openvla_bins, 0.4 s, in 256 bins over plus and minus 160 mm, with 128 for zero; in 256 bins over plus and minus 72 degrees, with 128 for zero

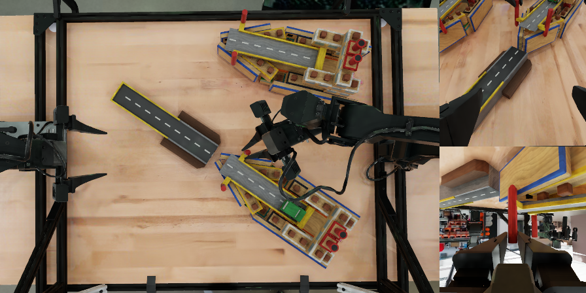R 65 13 706, -77 40 49, 45 89 -3, 13. L -247 15 641, 82 1 57, 1 100 -3, 78. Camera 851, 0 -2 -100

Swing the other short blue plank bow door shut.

128 129 128 127 129 128 0 128 128 128 128 128 128 254
